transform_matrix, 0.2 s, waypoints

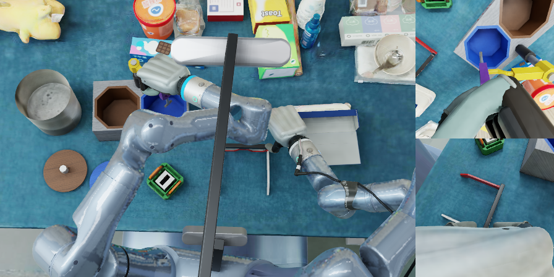R 359 -109 112, -21 42 -88, 89 46 0, 27, tips -14 102 116, -28 127 135, -31 81 85, -49 78 81, -63 79 64. L 426 142 234, 22 -8 -97, 61 79 7, 11, tips 14 102 111, 35 117 132, 29 80 71, 47 78 67, 63 84 55. Camera -44 -4 1356, 30 3 -95, 10 -99 0
right matrix: -0.405 0.889 -0.214 0.359 0.783 0.458 0.421 -0.109 0.472 0.003 -0.882 0.112; gripper: 0.027; thumb: -0.014 0.102 0.116; index: -0.028 0.127 0.135; middle: -0.031 0.081 0.085; ring: -0.049 0.078 0.081; little: -0.063 0.079 0.064
left matrix: -0.756 0.614 0.224 0.426 0.613 0.786 -0.085 0.142 -0.228 0.073 -0.971 0.234; gripper: 0.011; thumb: 0.014 0.102 0.111; index: 0.035 0.117 0.132; middle: 0.029 0.080 0.071; ring: 0.047 0.078 0.067; little: 0.063 0.084 0.055

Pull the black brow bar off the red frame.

right gripper: 0.032; thumb: -0.014 0.102 0.115
left matrix: -0.757 0.613 0.227 0.432 0.611 0.787 -0.084 0.149 -0.230 0.075 -0.970 0.232; gripper: 0.000; index: 0.035 0.116 0.132
